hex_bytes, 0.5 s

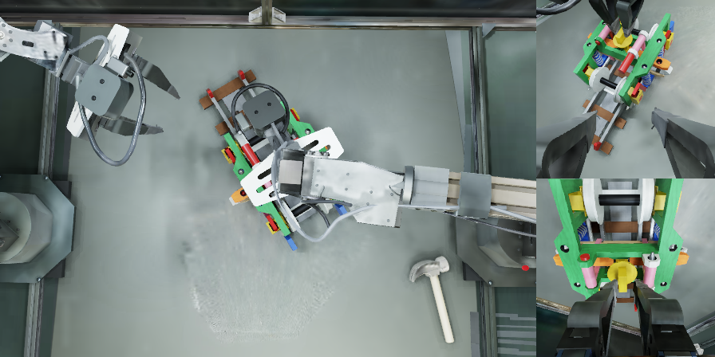R 28 694 108, -15 96 23, -85 -1 -52, 17. L -147 603 175, 67 71 -21, -47 19 -86, 45. Camera 845, 1 99 13, 100 -1 0

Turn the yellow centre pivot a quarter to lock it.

800849804800800800BE080080080080080080051C
